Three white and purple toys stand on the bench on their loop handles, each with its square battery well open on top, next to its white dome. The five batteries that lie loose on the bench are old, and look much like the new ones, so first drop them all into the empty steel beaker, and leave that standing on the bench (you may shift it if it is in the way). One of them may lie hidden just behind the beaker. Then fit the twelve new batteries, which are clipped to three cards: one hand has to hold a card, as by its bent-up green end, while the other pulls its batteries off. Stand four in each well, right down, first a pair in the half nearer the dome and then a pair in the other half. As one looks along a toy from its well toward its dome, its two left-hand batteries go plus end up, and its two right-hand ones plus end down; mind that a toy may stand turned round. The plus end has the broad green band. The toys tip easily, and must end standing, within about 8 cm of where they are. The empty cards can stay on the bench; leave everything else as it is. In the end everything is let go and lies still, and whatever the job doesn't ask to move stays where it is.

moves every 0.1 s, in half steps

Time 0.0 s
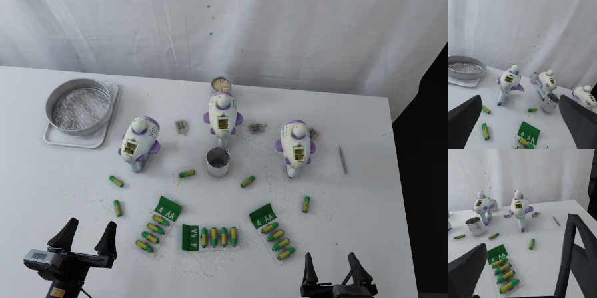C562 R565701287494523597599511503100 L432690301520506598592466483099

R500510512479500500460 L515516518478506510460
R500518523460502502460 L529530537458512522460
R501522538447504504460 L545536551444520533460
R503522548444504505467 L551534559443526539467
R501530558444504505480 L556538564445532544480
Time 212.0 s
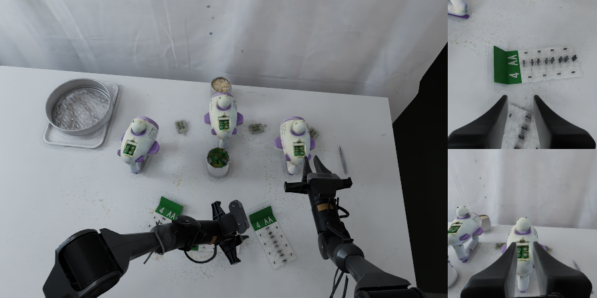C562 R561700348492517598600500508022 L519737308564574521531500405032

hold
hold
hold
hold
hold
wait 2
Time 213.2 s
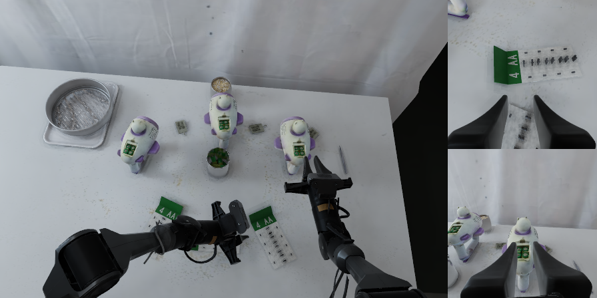C562 R561700347491517598600500509022 L519737308564574521531500405032

hold
hold
hold
hold
hold
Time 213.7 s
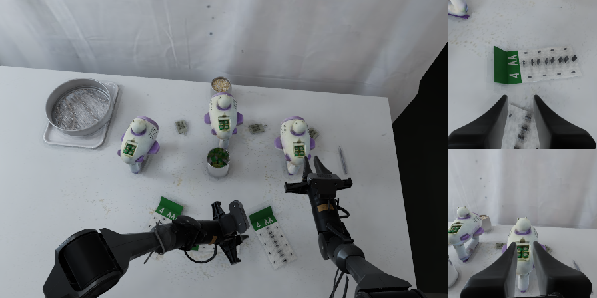C562 R561700347491517598600500509022 L519737308564574521531500405032

done
